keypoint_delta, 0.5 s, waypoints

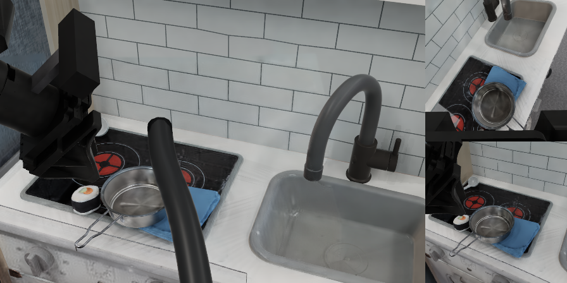R -147 388 474, 66 68 31, 20 24 -95, 34. Camera 570, 0 60 80, 100 0 0

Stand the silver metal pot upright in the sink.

R500534498515500475502497482
